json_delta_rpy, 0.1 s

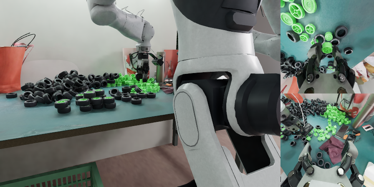R 420 -208 221, 75 53 -41, 54 -84 -10, 103. L 416 37 90, 0 0 -100, -100 -4 0, 32. Camera -503 471 248, 89 -40 -23, -41 -91 0

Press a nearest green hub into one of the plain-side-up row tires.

{"right": {"position": {"x": -9.3, "y": 9.0, "z": -3.0}, "rotation": {"roll": 2.1, "pitch": -1.9, "yaw": 5.4}, "grip": 0.75}, "left": {"position": {"x": -3.9, "y": 14.9, "z": 3.5}, "rotation": {"roll": 0.2, "pitch": -0.1, "yaw": 6.5}, "grip": 0.15}}
